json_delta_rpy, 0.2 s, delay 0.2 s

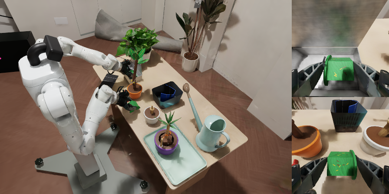R 399 -26 55, 71 -3 -70, -3 -100 0, 68. L 542 269 51, 71 0 -70, 0 -100 0, 68. Camera 83 -829 1082, 31 59 -74, 89 -46 0

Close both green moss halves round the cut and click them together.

{"right": {"position": {"x": 6.2, "y": 2.0, "z": 8.2}, "rotation": {"roll": 7.5, "pitch": 1.3, "yaw": 2.0}, "grip": 0.69}, "left": {"position": {"x": -4.6, "y": -5.4, "z": 21.1}, "rotation": {"roll": -4.4, "pitch": -0.6, "yaw": 0.5}, "grip": 0.69}}
